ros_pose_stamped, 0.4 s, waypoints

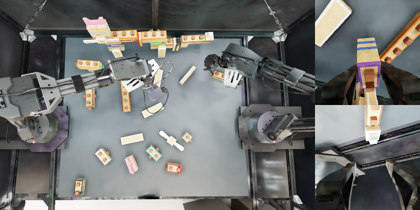R 199 -351 111, -12 -51 -85, 95 -32 6, 48. L 210 69 73, 13 12 -98, -64 77 1, 31. Camera 0 0 850, 11 -2 -99, 0 -100 2
right_pose: {position: {x: 0.1987, y: -0.3506, z: 0.1105}, orientation: {x: 0.785, y: 0.556, z: -0.205, w: 0.183}}
right_gripper: {position: 0.0484}
left_pose: {position: {x: 0.2101, y: 0.0687, z: 0.0731}, orientation: {x: -0.335, y: 0.938, z: 0.036, w: 0.081}}
left_gripper: {position: 0.0312}

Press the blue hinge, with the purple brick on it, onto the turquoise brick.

right_pose: {position: {x: 0.1986, y: -0.3507, z: 0.1105}, orientation: {x: 0.785, y: 0.555, z: -0.205, w: 0.183}}
right_gripper: {position: 0.0489}
left_pose: {position: {x: 0.0660, y: 0.0034, z: 0.1046}, orientation: {x: -0.359, y: 0.930, z: 0.027, w: 0.075}}
left_gripper: {position: 0.0000}
